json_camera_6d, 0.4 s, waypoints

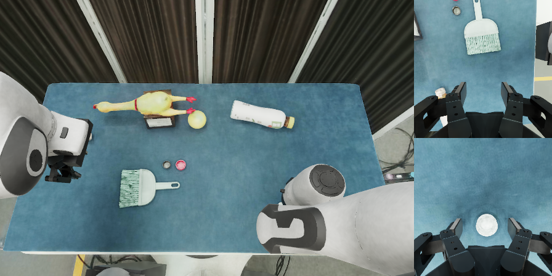R 239 210 848, 0 39 92, -25 89 -38, 66. L -311 59 662, 0 39 92, -9 92 -39, 50. Camera 887, 0 -39 -92
{"right": {"position": [0.239, 0.210, 0.848], "rotation": [0.968, 0.230, -0.098, -0.250, 0.892, -0.376], "gripper": 0.066}, "left": {"position": [-0.311, 0.059, 0.662], "rotation": [0.996, 0.082, -0.038, -0.091, 0.916, -0.391], "gripper": 0.050}}

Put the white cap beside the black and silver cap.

{"right": {"position": [0.237, 0.213, 0.848], "rotation": [0.964, 0.244, -0.104, -0.265, 0.886, -0.380], "gripper": 0.066}, "left": {"position": [-0.311, 0.059, 0.662], "rotation": [0.996, 0.083, -0.038, -0.091, 0.916, -0.390], "gripper": 0.050}}
